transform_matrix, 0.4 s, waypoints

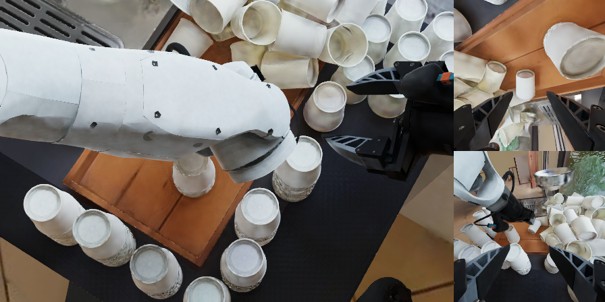R 429 -60 188, 12 81 -57, 96 -25 -15, 70. L 451 130 95, 36 29 -89, -71 70 -6, 61. Camera 143 28 959, 27 5 -96, 19 -98 0
right matrix: 0.260 0.958 0.121 0.429 0.529 -0.246 0.812 -0.060 0.808 -0.148 -0.571 0.188; gripper: 0.070
left matrix: -0.607 -0.709 0.358 0.451 -0.649 0.703 0.291 0.130 -0.458 -0.056 -0.887 0.095; gripper: 0.061

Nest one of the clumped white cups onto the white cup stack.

right matrix: 0.261 0.958 0.120 0.429 0.528 -0.246 0.813 -0.060 0.808 -0.149 -0.570 0.188; gripper: 0.071
left matrix: -0.609 -0.703 0.368 0.471 -0.631 0.710 0.311 0.130 -0.480 -0.043 -0.876 0.065; gripper: 0.063
